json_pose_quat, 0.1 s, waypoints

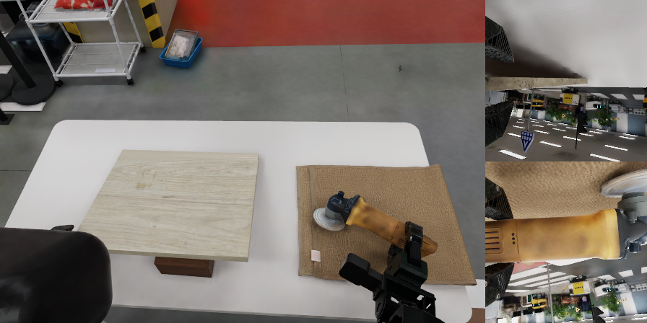R 416 -507 71, 88 -26 -39, 32 -29 90, 48. L 372 286 82, 90 -38 -21, 23 0 97, 50. Camera 17 -207 886, 59 10 -80, 7 -100 -7
{"right": {"position": [0.416, -0.507, 0.071], "rotation": [0.409, 0.711, 0.435, 0.370], "gripper": 0.048}, "left": {"position": [0.372, 0.286, 0.082], "rotation": [0.539, 0.630, 0.456, 0.323], "gripper": 0.050}}

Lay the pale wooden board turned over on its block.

{"right": {"position": [0.417, -0.507, 0.069], "rotation": [0.398, 0.718, 0.439, 0.365], "gripper": 0.007}, "left": {"position": [0.375, 0.299, 0.084], "rotation": [0.541, 0.631, 0.451, 0.324]}}
